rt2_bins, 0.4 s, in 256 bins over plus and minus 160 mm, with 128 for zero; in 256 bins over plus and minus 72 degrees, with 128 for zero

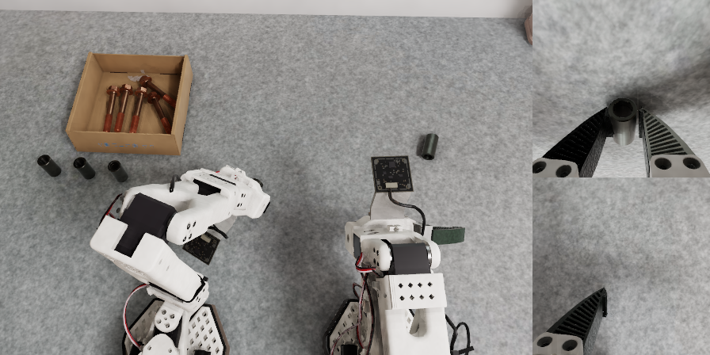R 119 -118 45, 48 3 -88, 2 -100 -2, 111. L 182 45 13, 37 -16 -92, 51 86 5, 19. Camera -64 5 566, 44 2 -90, 1 -100 -2

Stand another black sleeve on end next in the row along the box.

0 128 128 128 128 128 128 0 127 129 138 129 126 125 239
